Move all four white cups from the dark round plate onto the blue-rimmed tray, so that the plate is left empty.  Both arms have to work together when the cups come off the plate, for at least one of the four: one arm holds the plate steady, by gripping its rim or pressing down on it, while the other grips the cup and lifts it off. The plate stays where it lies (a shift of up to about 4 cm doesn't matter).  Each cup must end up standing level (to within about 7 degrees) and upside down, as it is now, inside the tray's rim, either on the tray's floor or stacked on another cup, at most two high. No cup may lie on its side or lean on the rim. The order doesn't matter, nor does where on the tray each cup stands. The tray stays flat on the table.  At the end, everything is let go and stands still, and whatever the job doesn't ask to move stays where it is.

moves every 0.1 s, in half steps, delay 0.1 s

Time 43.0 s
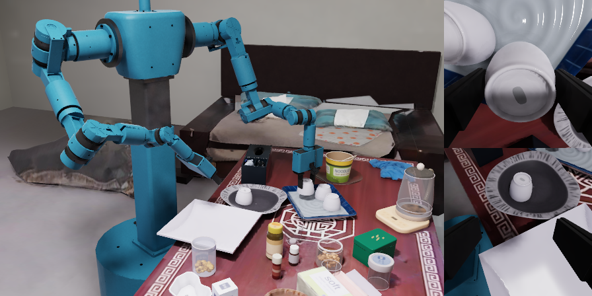C520 R493679654552574542563499422072e403605567 L590702685501600500419501442063e549631747 E500552

L500526500
L499526501
L499520501
L499516501
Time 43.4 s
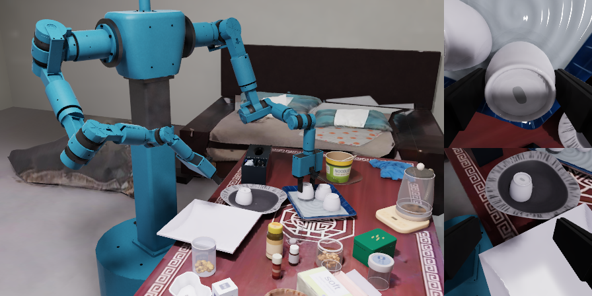C520 R493679654552574542563499422072e403605567 L590706685501600500419501442063e549631747 E500552

L500512500
L500510500
L500506500500500500514
L500502500500500500510
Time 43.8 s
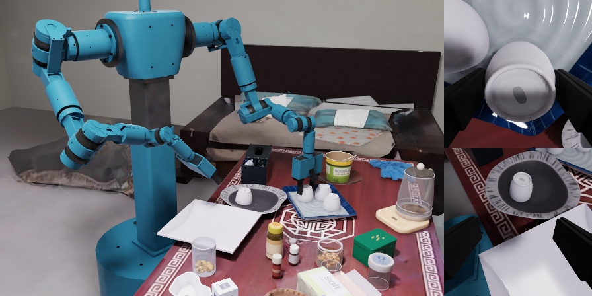C520 R493679654552574542563499422072e403605567 L590708685501600500419501442069e548631747 E500552

L500500500500500500506
hold
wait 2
L500480500
L500460500
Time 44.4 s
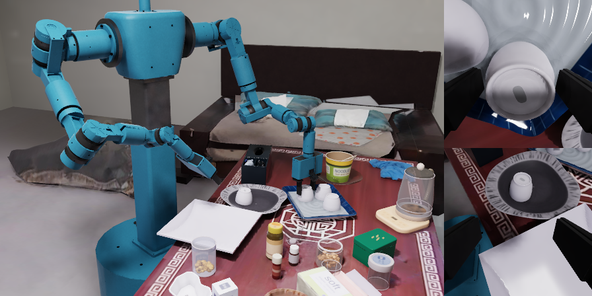C520 R493679654552574542563499422072e403605567 L589705685501600500418501442072e549631747 E500552

L494432497499502501500
L489412497499506501500
L446436490499508501500
L402462484500510503500
